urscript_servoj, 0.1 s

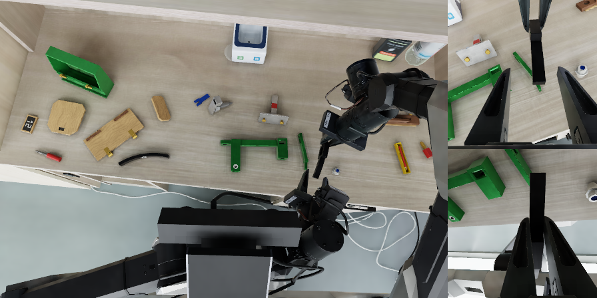R joints 10 119 -81 40 11 30, 345 -241 111, -12 24 -96, -38 -91 -18, 12. L joints -77 158 -98 -48 61 6, 256 -204 134, 89 -28 -36, -36 -91 -19, 39. Camera 152 -2 830, 23 0 -97, 2 -100 0
servoj([0.1735, 2.0789, -1.4159, 0.6931, 0.1867, 0.5268]) # right
rq_move(227) # right
servoj([-1.3471, 2.7507, -1.7156, -0.8342, 1.0585, 0.1015]) # left
rq_move(161) # left

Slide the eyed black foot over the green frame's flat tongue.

rq_move(255) # right
servoj([-1.3496, 2.7566, -1.7196, -0.8324, 1.0593, 0.1030]) # left
rq_move(164) # left
